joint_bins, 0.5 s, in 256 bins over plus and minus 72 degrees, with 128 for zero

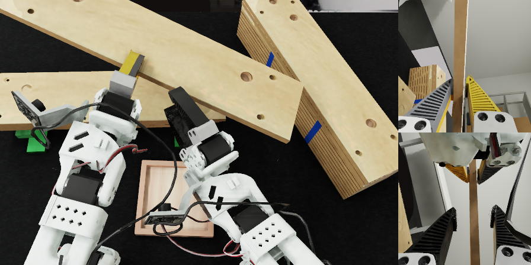R joints -34 -54 79 -32 -7, 194 9 213, 82 55 14, -2 -22 97, 26. L joints 8 -54 55 1 -11, 235 55 237, 97 -24 -3, -3 -23 97, 8. Camera -13 -6 573, 43 -3 -90, 0 -100 3

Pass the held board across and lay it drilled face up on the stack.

132 155 109 121 128 24 128 128 128 128 128 0
